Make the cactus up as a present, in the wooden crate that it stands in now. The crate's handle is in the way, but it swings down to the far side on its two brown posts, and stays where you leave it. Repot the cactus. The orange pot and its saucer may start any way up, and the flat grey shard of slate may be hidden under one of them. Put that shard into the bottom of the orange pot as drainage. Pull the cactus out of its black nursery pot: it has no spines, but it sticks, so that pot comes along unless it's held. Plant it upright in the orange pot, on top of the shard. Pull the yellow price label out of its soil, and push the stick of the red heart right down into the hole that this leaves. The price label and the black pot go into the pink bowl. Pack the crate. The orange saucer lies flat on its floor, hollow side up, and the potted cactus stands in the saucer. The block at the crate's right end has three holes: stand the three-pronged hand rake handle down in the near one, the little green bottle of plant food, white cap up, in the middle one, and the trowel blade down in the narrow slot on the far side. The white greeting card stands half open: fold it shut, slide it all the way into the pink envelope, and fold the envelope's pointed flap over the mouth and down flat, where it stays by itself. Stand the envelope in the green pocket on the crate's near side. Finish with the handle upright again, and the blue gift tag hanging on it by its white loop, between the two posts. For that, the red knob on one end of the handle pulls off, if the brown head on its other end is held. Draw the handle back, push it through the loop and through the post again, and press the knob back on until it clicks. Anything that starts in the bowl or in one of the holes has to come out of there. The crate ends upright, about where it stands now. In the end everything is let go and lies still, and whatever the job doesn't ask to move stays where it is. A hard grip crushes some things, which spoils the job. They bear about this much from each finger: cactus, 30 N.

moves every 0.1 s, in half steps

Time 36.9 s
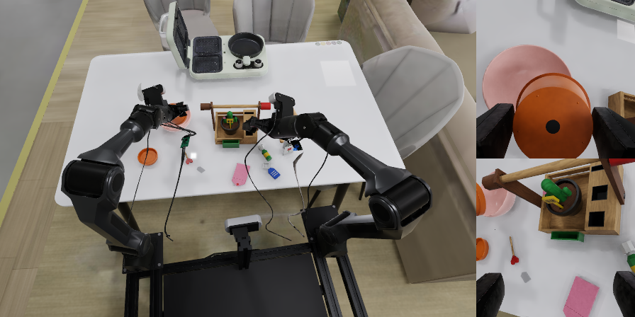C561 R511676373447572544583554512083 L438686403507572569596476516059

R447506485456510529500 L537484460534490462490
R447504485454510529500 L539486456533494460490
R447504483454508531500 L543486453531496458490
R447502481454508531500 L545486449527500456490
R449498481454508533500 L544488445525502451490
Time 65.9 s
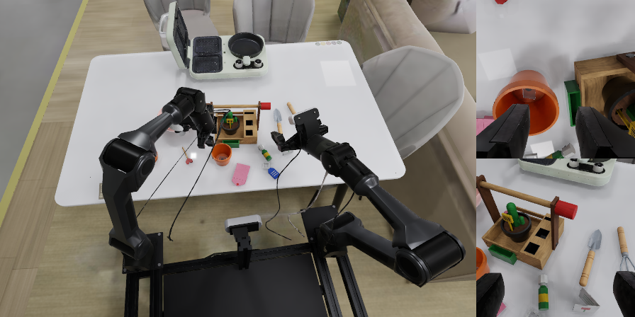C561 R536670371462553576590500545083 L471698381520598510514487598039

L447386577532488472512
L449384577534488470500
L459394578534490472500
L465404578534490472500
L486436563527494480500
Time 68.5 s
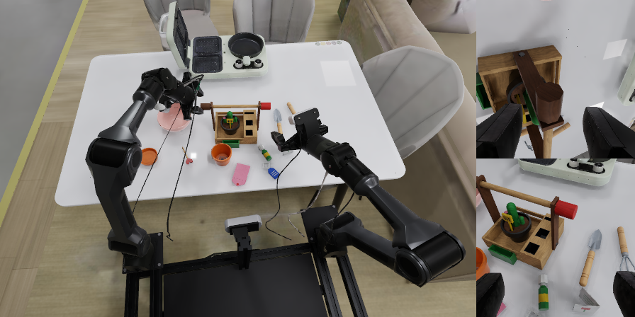C561 R536670371462553576590500545083 L464684405539584537498461592046

L519546513
L515540511
L510526505
L506516500
L502508496
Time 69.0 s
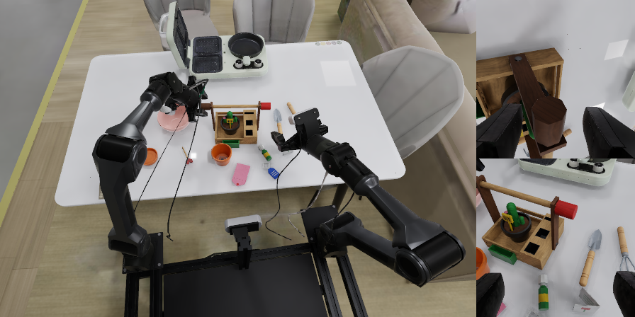C561 R536670371462553576590500545083 L467690408539585537498461592046

L502506496
L502506494
L502506494
L500504496498500500468
L500502496500500500468
L498502498500500500482
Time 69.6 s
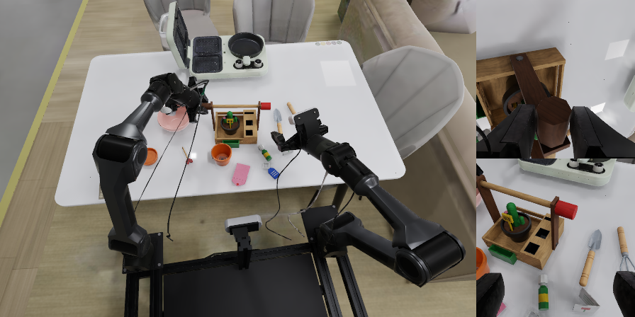C561 R536670371462553576590500545083 L467690407539585536498461592025

L498500498500500500490
L498500498500500500490
L498500498500500500490
L499502518
L500504538
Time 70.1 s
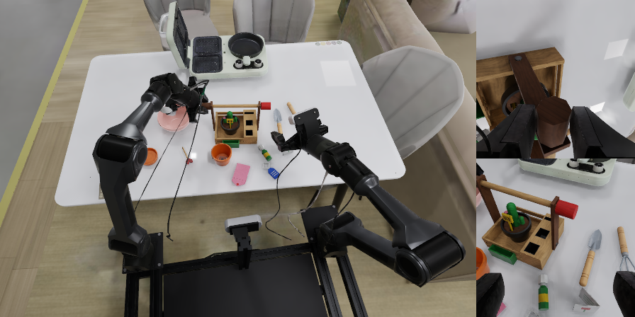C561 R536670371462553576590500545083 L467690409539584537498461592025

L498508560
L497512572
L497522574
L498528570
L496536564
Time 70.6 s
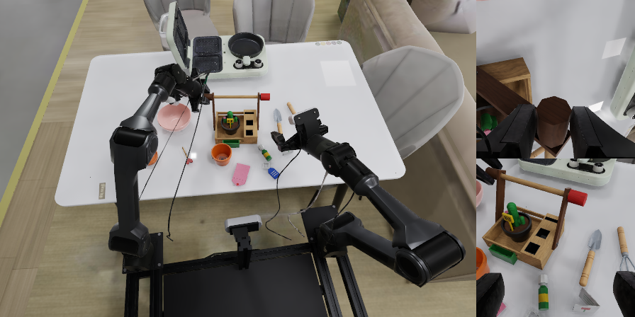C561 R536670371462553576590500545083 L467695424540584537499460592025

L496540560
L497546552
L497552546500500502490
L496552536
L496548528
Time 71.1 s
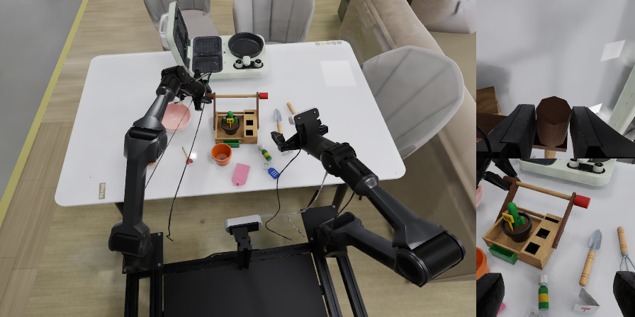C561 R536670371462553576590500545083 L467706434540584537498460592025

L497536518
L497528512
L497520508
L498514506
L498508504
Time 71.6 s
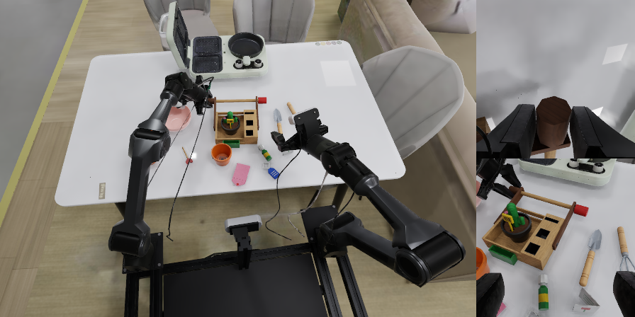C561 R536670371462553576590500545083 L467716437539585537497462592025

L498500504
L498498504
L498498504
L500498504
L498492504
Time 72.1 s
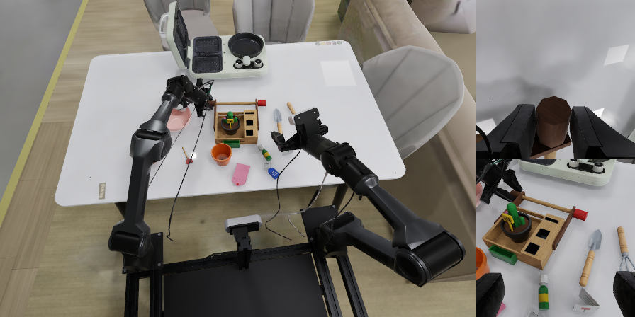C561 R536670371462553576590500545083 L467721437539585536497462593025

L498488502
L498488502
L498488502
L498488502
L498488502502502500515
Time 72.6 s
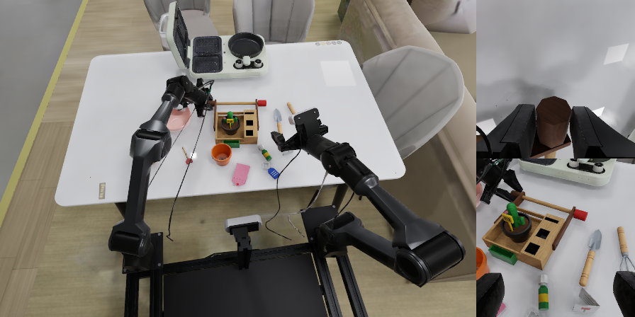C561 R536670371462553576590500545083 L467721437539585536498462592025

L498488502502502500515
L498486502502500500509
L498484502
L498484502
L498486502
L498486502
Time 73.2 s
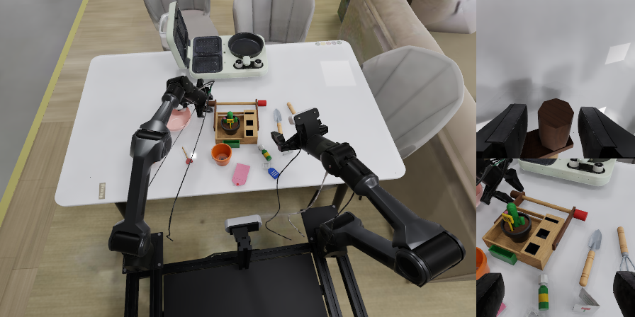C561 R536670371462553576590500545083 L467721437539585536499462592038

L498488502
L498488502
L498490502
L498494502
hold
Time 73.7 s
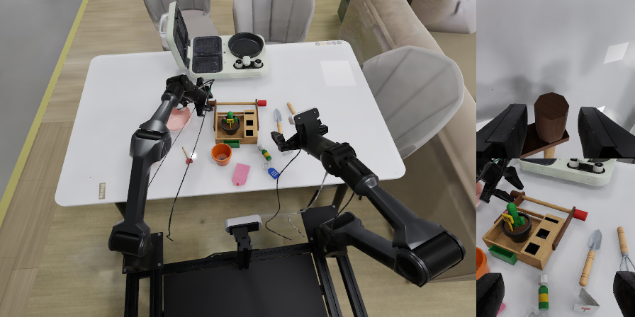C561 R536670371462553576590500545083 L467720437539585536498461592038

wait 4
L494488494
L487472487
L485462477502504504500
L486456471503506508500
L498460466509514519500
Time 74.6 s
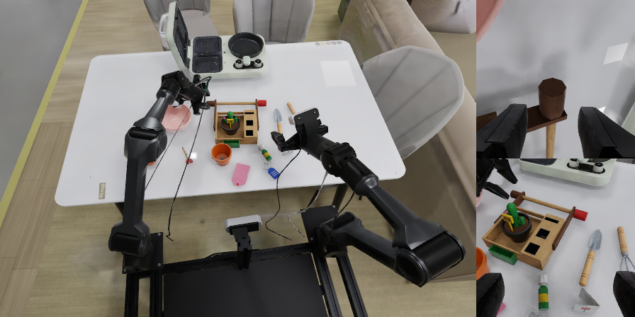C561 R536670371462553576590500545083 L465713434538585536499461592038

L508466464512520527500
L520470463516524533500
L530474462518528537500
L532476462520528539500
L528476464520528539500
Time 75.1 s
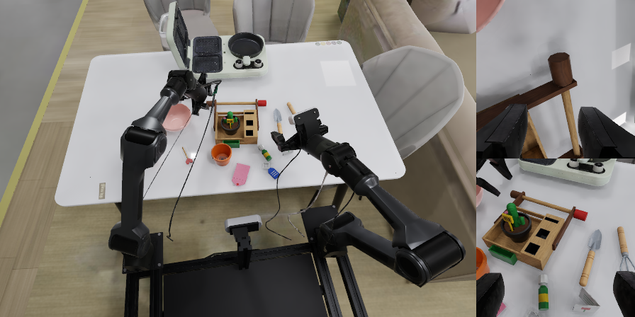C561 R536670371462553576590500545083 L466703426524588540524455586038

L526476466520528539509
L524476467519530541509
L524476467519530541500
L522476467519530541500
L522478469519530543500
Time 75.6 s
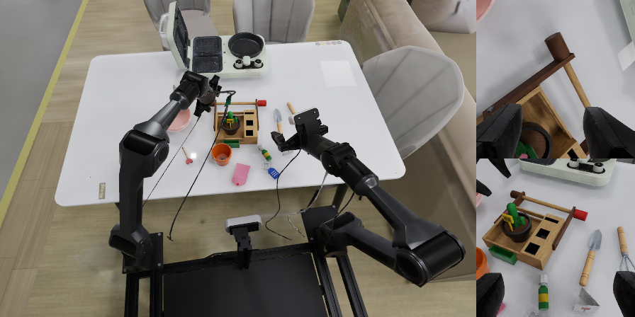C561 R536670371462553576590500545083 L470695419512588546548454575046

L522478469521530543500
L522478469521530543500
L522478469521530543500
L522478471521530545500
L522478473521530545500
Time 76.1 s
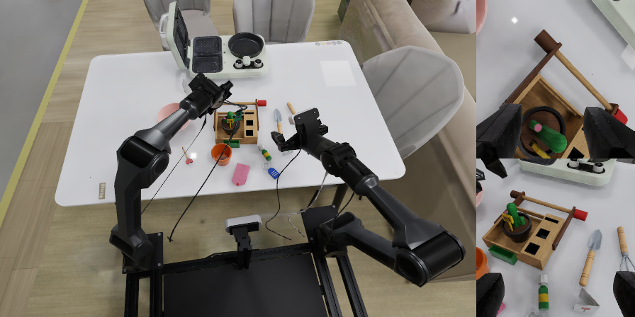C561 R536670371462553576590500545083 L475686412501583555571461558046

L520478471519530547500
L516478471519530549500
L514490471519530549500
L514500473519532549500
L514528475521536547500
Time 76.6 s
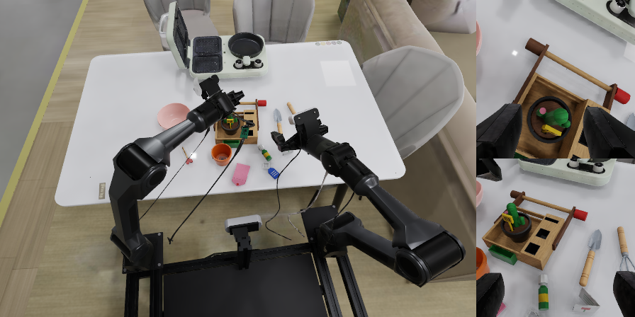C561 R536670371462553576590500545083 L480678404494575566590475537046

L517550479521538543500
L521562485522538537500
L521560491518534531500
L518552493516530527500
L516542497512526525500
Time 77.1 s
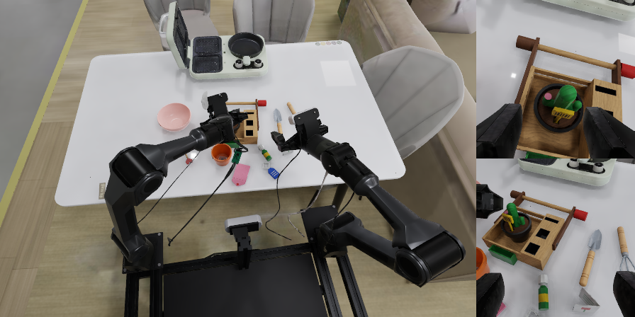C561 R536670371462553576590500545083 L483686400497567574598486516046

L512536497511522523500
L510532497511520521500
L508532497509518521500
L508532499509516521500
L506532498507514522500
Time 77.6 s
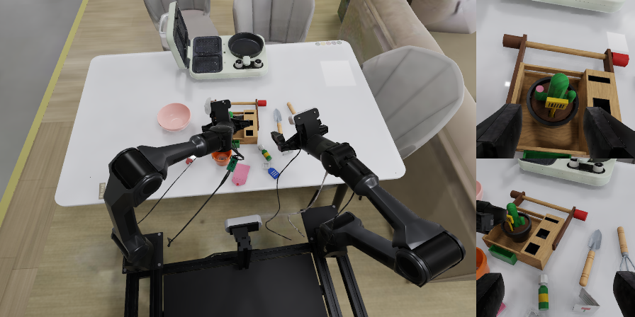C561 R536670371462553576590500545083 L486689399503564577599488506046

L504532496507514522500
L502532498507512520500
L502528500505510518500
L500522502505508518500
L500520504503506518500
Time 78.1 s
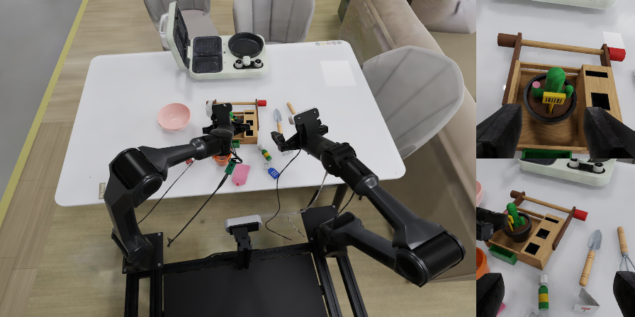C561 R536670371462553576590500545083 L487690398505563578599489503046

L498520504503506518500
L498520504503506518500
L498520504503504516500
L494518502501502512500
L492510501501500508500
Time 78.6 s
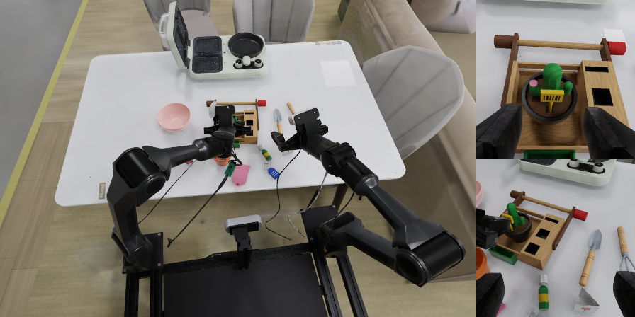C561 R536670371462553576590500545083 L487692398504562578600495499046

L492504501
L494500502
L496500500
hold
hold
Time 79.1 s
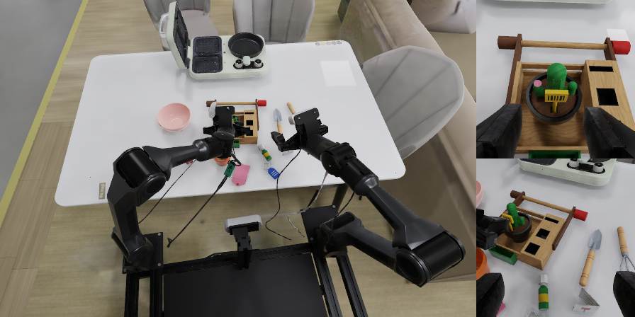C561 R536670371462553576590500545083 L487693398503562579600497499046

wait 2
L503510516500498500491
L504520530500496500491
L504518532
L502510534
L500504532
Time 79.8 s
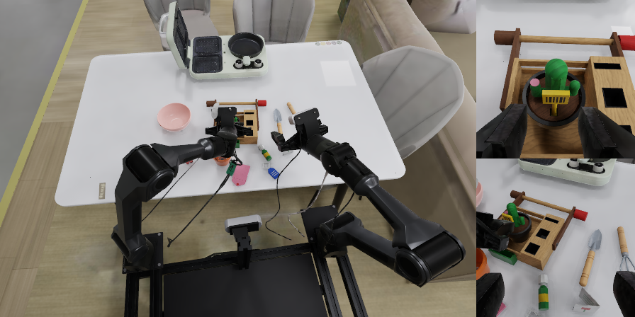C561 R536670371462553576590500545083 L487698402500563578600499501038

L502502530
L504502526
L507496520
L507494520
L507494520502500494500
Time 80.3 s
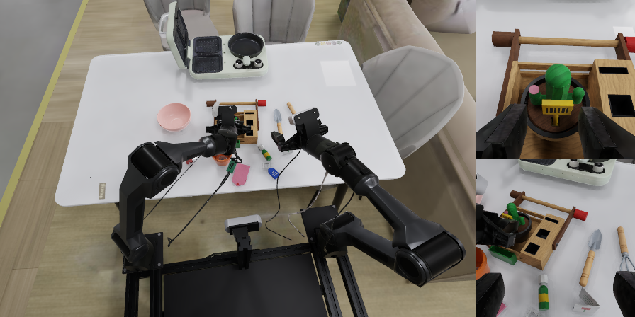C561 R536670371462553576590500545083 L487700405499563578600500501038

L505496522502500494500
L505496522
L503492518
L503488512
L503486510502500494500
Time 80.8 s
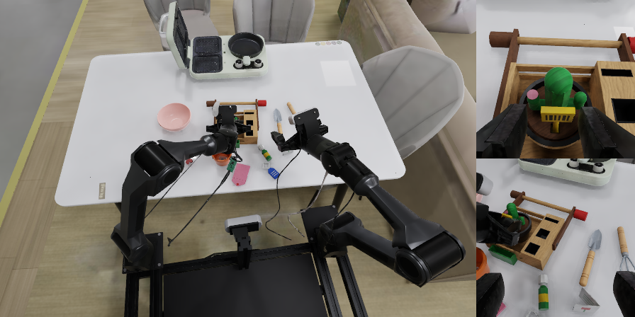C561 R536670371462553576590500545083 L487702407499563578600500501038

L505486508
L505486508
L503486508
L503488508
L502490504
L502492502
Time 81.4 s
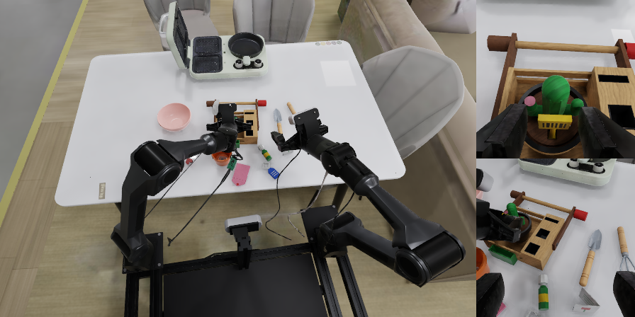C561 R536670371462553576590500545083 L487701408500562579600498501038

L500496500
L500496500
hold
hold
hold
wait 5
